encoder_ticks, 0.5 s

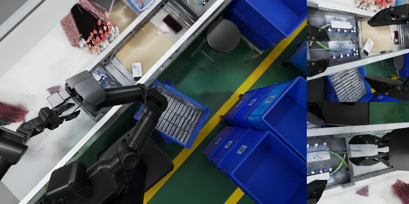R joints 57 -112 -101 -123 -38 65 90, 369 -206 1024, 7 41 -91, 100 -3 7, 82. L joints 24 166 52 -107 120 22 -29, 370 -136 982, 4 -64 -77, -100 -1 -4, 8. Camera 70 -437 1828, 7 -6 -100, -63 -77 0
2699,776,896,645,1613,2791,3067,82,2327,3932,2638,833,3413,2299,1720,8

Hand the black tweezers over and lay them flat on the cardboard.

2705,749,890,653,1614,2796,3076,82,2327,3932,2638,833,3413,2299,1720,0
